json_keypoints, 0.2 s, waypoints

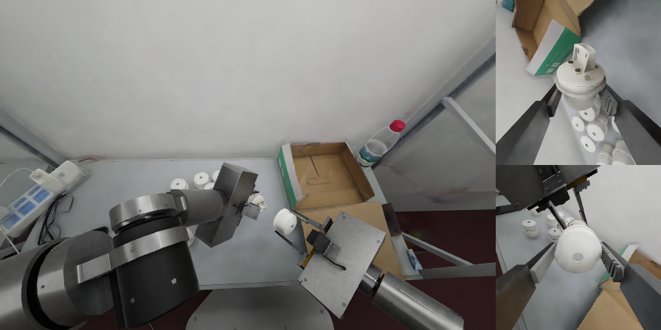R 364 -27 185, 67 61 -42, 73 -64 24, 47. L 436 45 145, 36 -47 -81, -74 39 -55, 40. Camera 260 78 584, 54 -5 -84, -4 -100 4
{"right": {"points": [283.7, -100.6, 236.0, 339.6, -5.9, 177.4, 388.6, -48.8, 193.2]}, "left": {"points": [392.5, 101.2, 241.4, 413.7, 56.6, 128.0, 457.6, 33.4, 161.0]}}

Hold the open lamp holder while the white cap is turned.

{"right": {"points": [286.3, -98.5, 234.1, 346.6, -7.8, 176.7, 386.6, -42.7, 189.5]}, "left": {"points": [387.2, 91.6, 246.6, 412.7, 46.6, 136.0, 445.8, 27.6, 160.7]}}
